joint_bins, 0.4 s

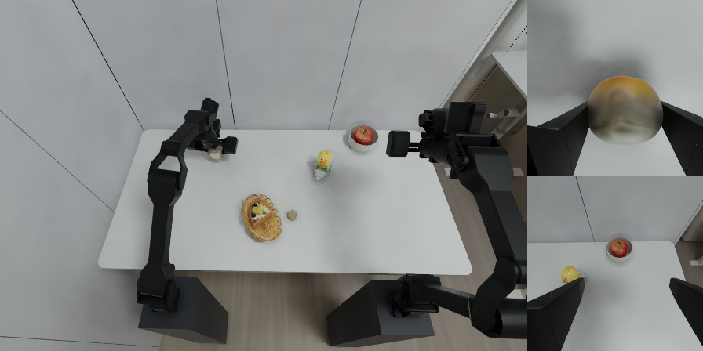R joints -1 70 74 -45 -2 0, 351 -331 341, 77 2 -64, 0 -100 -3, 82. L joints -8 144 121 -52 0 0, 539 254 53, 26 -4 -96, -13 -99 0, 58. Camera -136 36 908, 55 3 -83, 2 -100 -2

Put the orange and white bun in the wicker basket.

128 128 128 128 128 128 245 99 63 51 139 120 96 100
